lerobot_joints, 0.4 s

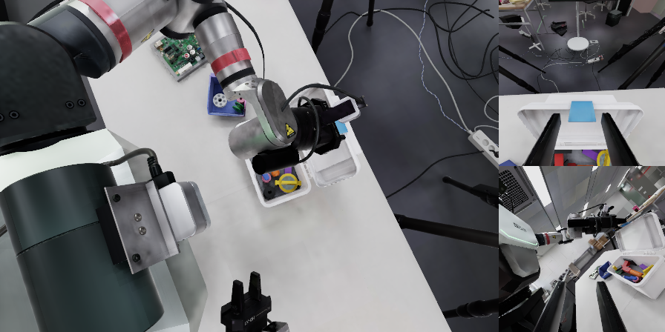R joints 16 -47 27 -90 14 -77 -19, 115 -157 261, 40 88 25, 70 -11 -71, 42. L joints -74 47 -79 -114 7 77 -6, 440 80 258, 77 -5 -64, -6 -100 0, 58. Camera 182 -23 918, 6 14 -99, 91 -40 0
{"right_j1.pos": 16.2, "right_j2.pos": -47.1, "right_j3.pos": 26.6, "right_j4.pos": -89.6, "right_j5.pos": 13.9, "right_j6.pos": -76.7, "right_j7.pos": -18.6, "right_grip.pos": 48, "left_j1.pos": -74.4, "left_j2.pos": 46.6, "left_j3.pos": -78.8, "left_j4.pos": -114.2, "left_j5.pos": 7.3, "left_j6.pos": 77.5, "left_j7.pos": -5.9, "left_grip.pos": 66}

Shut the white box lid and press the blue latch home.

{"right_j1.pos": 16.2, "right_j2.pos": -47.1, "right_j3.pos": 26.6, "right_j4.pos": -89.6, "right_j5.pos": 13.9, "right_j6.pos": -76.7, "right_j7.pos": -18.6, "right_grip.pos": 49, "left_j1.pos": -74.3, "left_j2.pos": 45.9, "left_j3.pos": -79.0, "left_j4.pos": -112.2, "left_j5.pos": 7.3, "left_j6.pos": 76.1, "left_j7.pos": -5.7, "left_grip.pos": 66}
